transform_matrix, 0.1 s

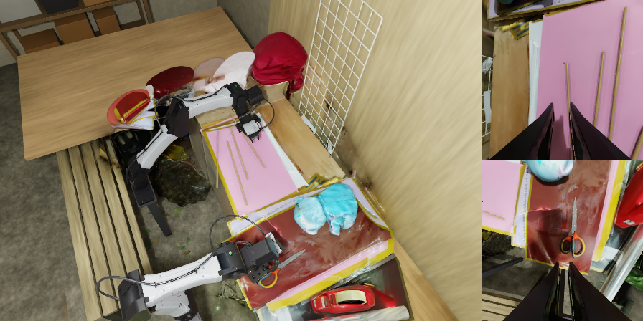R 280 -273 188, 42 13 -90, 17 -98 -6, 15. L 517 217 121, 19 -48 -86, -97 2 -22, 24. Camera 107 -501 1195, 24 50 -83, 90 -43 0
right matrix: 0.890 0.173 0.423 0.280 0.128 -0.983 0.131 -0.273 0.438 -0.062 -0.897 0.188; gripper: 0.015
left matrix: -0.120 -0.975 0.187 0.517 -0.877 0.016 -0.480 0.217 0.465 -0.222 -0.857 0.121; gripper: 0.024

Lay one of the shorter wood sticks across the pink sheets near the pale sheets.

right matrix: 0.908 0.110 0.405 0.271 0.099 -0.994 0.050 -0.292 0.408 -0.005 -0.913 0.187
left matrix: -0.054 -0.978 0.202 0.517 -0.922 -0.028 -0.387 0.258 0.384 -0.207 -0.900 0.113
